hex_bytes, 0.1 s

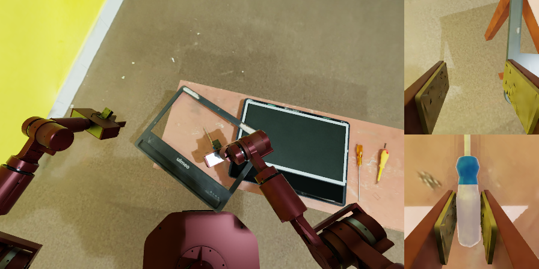R 69 791 142, -9 98 18, 90 0 43, 16. L -326 713 254, 31 87 38, 85 -8 -52, 41. Base. Head 0 74. Camera 817, 1 96 27, 100 -1 0

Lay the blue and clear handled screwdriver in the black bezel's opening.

8047FF80580180A801FFF80080080080080080072E800800800800800
